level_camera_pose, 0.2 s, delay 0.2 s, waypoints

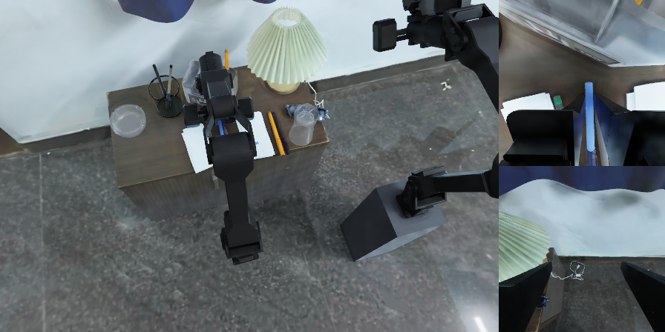R 348 616 629, -18 64 75, 97 -2 25, 86. L -77 887 533, -3 98 18, 99 0 15, 11. Camera 900, 1 91 41, 100 -1 0
R587654407482564575597498525086 L481722383497598518599500515011

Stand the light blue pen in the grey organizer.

L481722383497598518599500514000
